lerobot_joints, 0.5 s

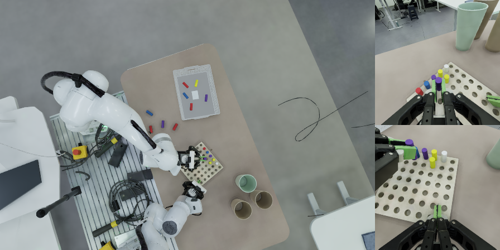R joints 17 1 16 -166 2 205 0, 420 -152 30, 55 34 -76, 53 -85 0, 0. L joints -20 14 -27 -128 127 148 -135, 489 -41 80, 82 -31 -49, -38 -93 -4, 12. Camera 406 -19 1437, 5 13 -99, 94 -35 0
{"right_j1.pos": 17.0, "right_j2.pos": 0.6, "right_j3.pos": 15.7, "right_j4.pos": -165.9, "right_j5.pos": 1.9, "right_j6.pos": 205.0, "right_j7.pos": -0.3, "right_grip.pos": 0, "left_j1.pos": -20.4, "left_j2.pos": 13.7, "left_j3.pos": -26.5, "left_j4.pos": -127.7, "left_j5.pos": 126.8, "left_j6.pos": 148.4, "left_j7.pos": -135.2, "left_grip.pos": 14}

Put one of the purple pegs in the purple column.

{"right_j1.pos": 17.0, "right_j2.pos": 0.9, "right_j3.pos": 15.7, "right_j4.pos": -165.9, "right_j5.pos": 2.0, "right_j6.pos": 205.0, "right_j7.pos": -0.4, "right_grip.pos": 0, "left_j1.pos": -22.8, "left_j2.pos": 17.4, "left_j3.pos": -24.4, "left_j4.pos": -127.1, "left_j5.pos": 136.4, "left_j6.pos": 143.8, "left_j7.pos": -145.4, "left_grip.pos": 0}
